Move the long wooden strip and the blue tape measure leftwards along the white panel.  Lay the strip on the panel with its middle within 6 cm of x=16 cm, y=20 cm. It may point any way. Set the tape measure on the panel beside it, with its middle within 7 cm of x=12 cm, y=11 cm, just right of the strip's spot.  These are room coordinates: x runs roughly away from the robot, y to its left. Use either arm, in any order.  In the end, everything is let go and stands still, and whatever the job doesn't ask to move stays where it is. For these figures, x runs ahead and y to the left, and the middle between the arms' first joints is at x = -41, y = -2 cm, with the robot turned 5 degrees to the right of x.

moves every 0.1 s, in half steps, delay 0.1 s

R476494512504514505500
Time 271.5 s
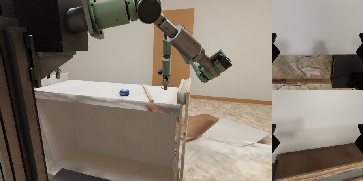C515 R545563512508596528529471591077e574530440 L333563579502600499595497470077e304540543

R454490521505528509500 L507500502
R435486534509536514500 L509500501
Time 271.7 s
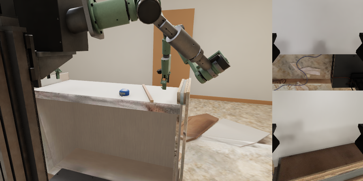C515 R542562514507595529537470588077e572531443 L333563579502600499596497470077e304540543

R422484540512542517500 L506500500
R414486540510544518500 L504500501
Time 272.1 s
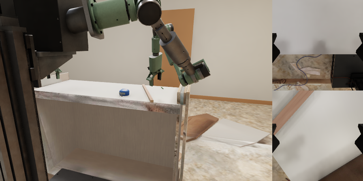C515 R526559522505594535568471567077e555538458 L333563579502600499596497470077e304540543

R411494544512546517500 L504498501
R411498544510544518500e411516544 L504500501
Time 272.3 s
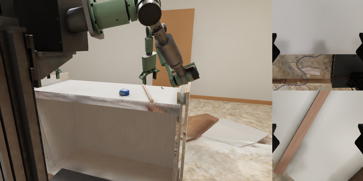C515 R514557529506592539584474548077e543541465 L333563579502600499596497470077e304540543

R410500542510546518500e411512535 L505500503
R413500543512546517500 L505500503
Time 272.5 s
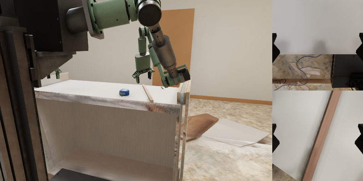C515 R505557533507591541593479530077e533543469 L333563579502600499596497470077e304540543

R410500542512546517500 L504500501
R412504541512546517500 L504500501
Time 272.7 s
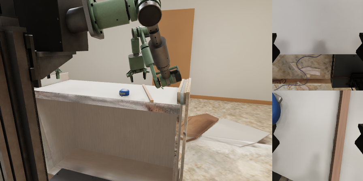C515 R498558537508590543597484516077e525544471 L333563579502600499596497470077e304540543

R412506541512544517500 L505500503
R421518536509542516500 L507500502
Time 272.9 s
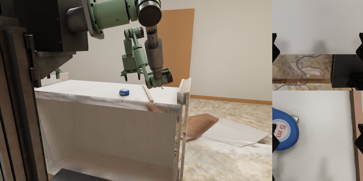C515 R489558542510588546600490497077e514545472 L333563579502600499596497470077e304540543

R428528532509540514500 L506498500
R452532520505522509500 L504498501
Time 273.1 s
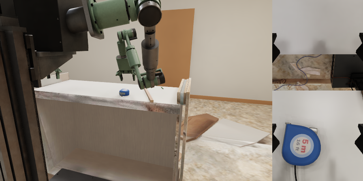C515 R479561547513587548597499477077e503546471 L333563579502600499596497470077e304540543

R470534510501506502500e497506490 L504500501
R487520504e509500501 L504500501
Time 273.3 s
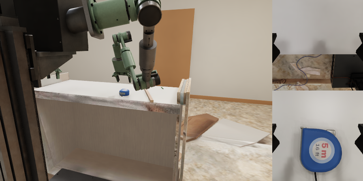C515 R476564548512587548597500475077e500547469 L333563579502600499596497470077e304540543

R497506497 L505500503
L505500503
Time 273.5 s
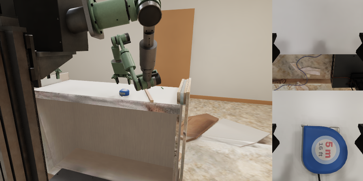C515 R475566548513587548596500474077e501547469 L333563579502600499596497470077e304540543

L504500501
L504500501
L505498503
L507498502
L506500500
L504500501
L504500501
L505500503
L505500503
hold
R503512491
R509524482500502500500
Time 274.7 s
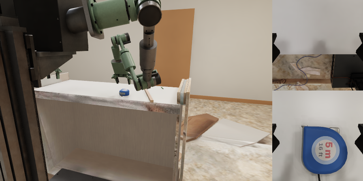C515 R475566548513587548597500474077e501547469 L333563579502600499596497470077e304540543

R510528480501504502500
R508528480
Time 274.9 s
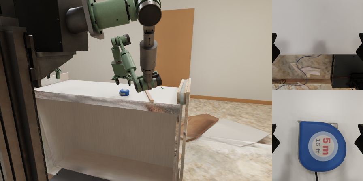C515 R476568546513587548596500473077e502549466 L333563579502600499596497470077e304540543

R505526488e525508486
R503524495e523504495
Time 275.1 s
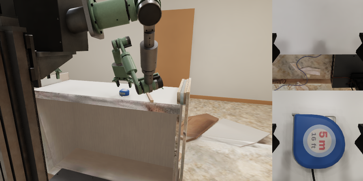C515 R476571544513587548596501472077e504550463 L333563579502600499595497470077e304540543

R501512497
hold
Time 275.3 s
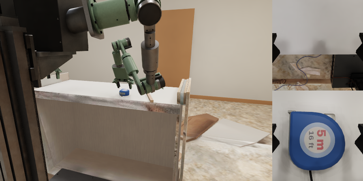C515 R477573544513586549596501472077e506551463 L333563579502600499595497470077e304540543

hold
hold
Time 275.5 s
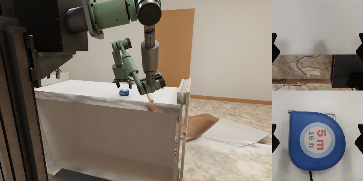C515 R477573544513586549596501472077e506551462 L333563579502600499595497470077e304540543

R501506497499502498500
R500512494
R499520496
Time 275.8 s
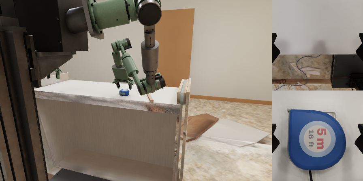C515 R477574544514587548596500472077e506551462 L333563579502600499595497470077e304540543

R499526498
R500526500
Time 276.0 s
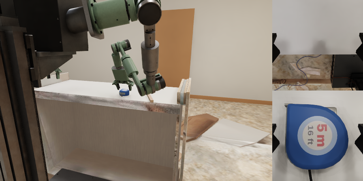C515 R476576543514587548596500472077e506552460 L333563579502600499595497470077e304540543

R500524500e515504493
R502518499e516502497
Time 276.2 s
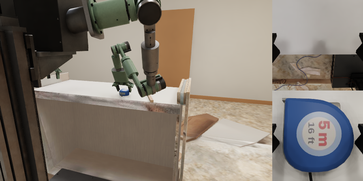C515 R476579543514587548596500471077e507552459 L333563579502600499595497470077e304540543

R502514499
R500510500
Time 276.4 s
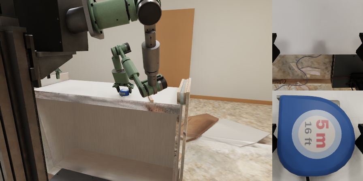C515 R477581543515586548596500471077e508553459 L333563579502600499595497470077e304540543

R500506500
R500502500500502500495
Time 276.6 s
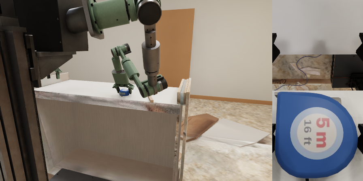C515 R477582543515586548596500471077e509553458 L333563579502600499595497470077e304540543

R500500500500502500495
R500500500500500500490
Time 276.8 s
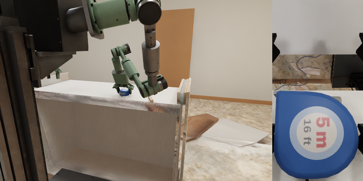C515 R477582543515587548596500471074e509553458 L333563579502600499595497470077e304540543

R500500500500500500490
R500500500500500500490
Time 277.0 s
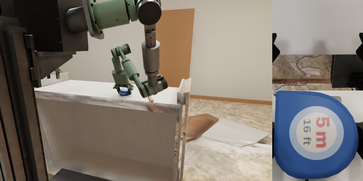C515 R477582543515587548596500471069e509553458 L333563579502600499595497470077e304540543

R500500500500500500490
R500500500500500500495
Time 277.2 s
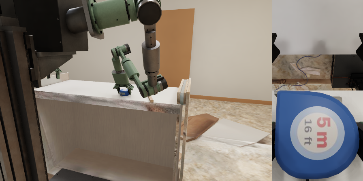C515 R477582543515587548596500471068e509553458 L333563579502600499595497470077e304540543

R500500500500500500495
R500482500500500500495
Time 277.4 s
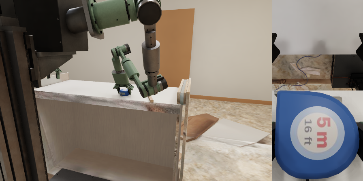C515 R477582543515587548596500471068e509553458 L333563579502600499595497470077e304540543

R500466500500500500505
R500458500
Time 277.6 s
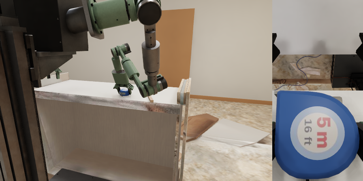C515 R477581542515587547596499471068e508552459 L333563579502600499595497470077e304540543

R500456500e503484535
R499476503e507488523
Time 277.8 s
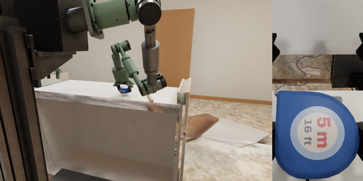C515 R477576542515587547596499470068e508551462 L333563579502600499595497470077e304540543

R499492503
hold
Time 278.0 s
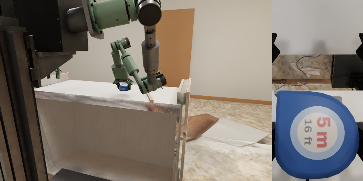C515 R476573543515587547596500471068e508550465 L333563579502600499595497470077e304540543

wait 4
R478500516500494500500
R455500531500486500500
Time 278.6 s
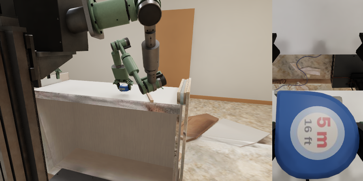C515 R476574544515587547596499472068e507549465 L333563579502600499595497470077e304540543

R432498543500480500500
R418498552500476500500
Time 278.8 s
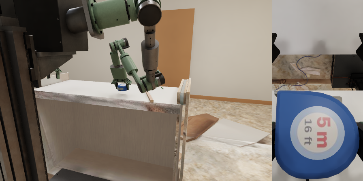C515 R471574547512587548597499477068e506548467 L333563579502600499595497470077e304540543

R404496561502474499500
R398494567501472502500
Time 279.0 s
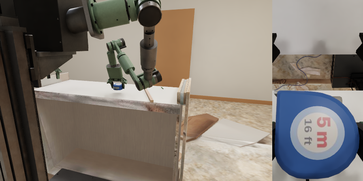C515 R459574555507587549599499489068e501545473 L333563579502600499595497470077e304540543

R394494568501470502500e474456561
R394494568500470500500e474450561
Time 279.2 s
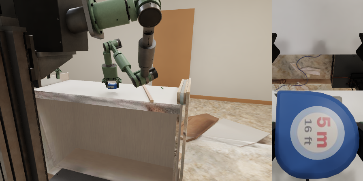C515 R447574563500587550600500500068e497540479 L333563579502600499595497470077e304540543

R396494567500470500500
R394492568503472501500
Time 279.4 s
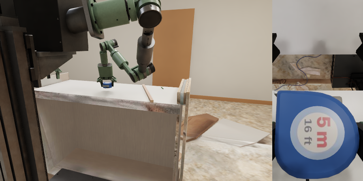C515 R439573568496587549600499509068e495536483 L333563579502600499595497470077e304540543

R395494566502472499500
R398496562500470500500
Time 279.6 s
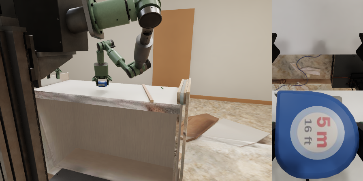C515 R428573576490587549598500520068e489531488 L333563579502600499595497470077e304540543

R411504556501474502500
R425518547500480500500
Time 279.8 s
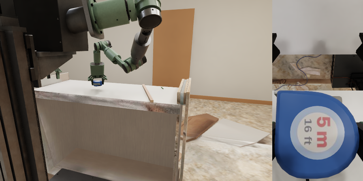C515 R417574582485587548595499531068e484525492 L333563579502600499595497470077e304540543

R450530529500488500500
R471534516
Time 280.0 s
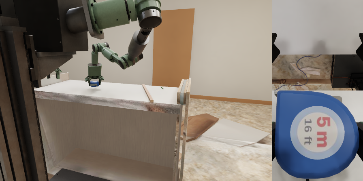C515 R410576587482587547593499537068e480521494 L333563579502600499595497470077e304540543

R487530506
R496522501
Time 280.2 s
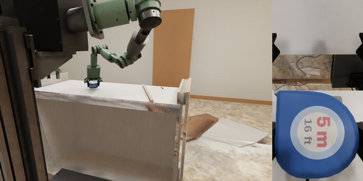C515 R408580588481587546593500538068e478520494 L333563579502600499595497470077e304540543

R498510501500498500514
R500502500500498500508
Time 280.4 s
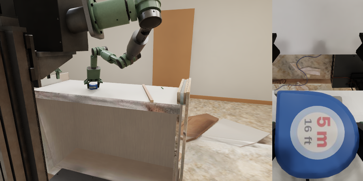C515 R408582588481587546592500538068e477520494 L333563579502600499595497470077e304540543

R498500501500500500507
hold
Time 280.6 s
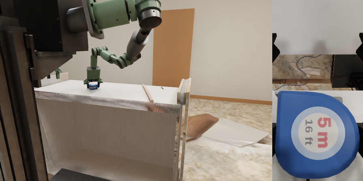C515 R408582588481587546592500539074e477520494 L333563579502600499595497470077e304540543

hold
hold
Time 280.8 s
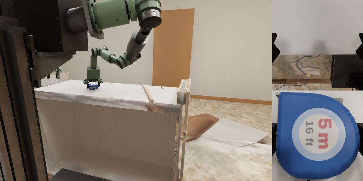C515 R408582588481587546592500539074e477520494 L333563579502600499595497470077e304540543

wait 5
R500472500
R500442500
R511418494500502500495
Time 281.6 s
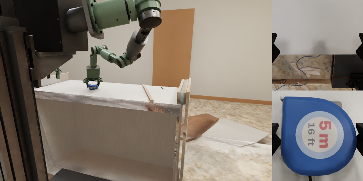C515 R407578588481587546592499539074e477519495 L333563579502600499595497470077e304540543

R522404489500504500495
R564434469500506500490
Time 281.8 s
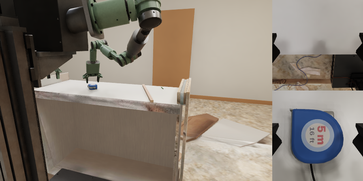C515 R408568587481587546592500538072e479517496 L333563579502600499595497470077e304540543

R599466449500508500490
R616492442500510500490
